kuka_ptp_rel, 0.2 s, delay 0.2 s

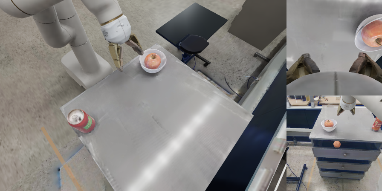R joints 15 19 20 53 -24 81 -149, 708 -85 147, 50 -2 -87, 1 100 -2, 99. Camera 975 -321 545, -30 35 -89, 75 67 1

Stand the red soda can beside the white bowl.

PTP_REL {A1 -1.89, A2 -0.08, A3 -0.76, A4 0.41, A5 -0.29, A6 -1.13, A7 0.07}
GRIP(100.3)
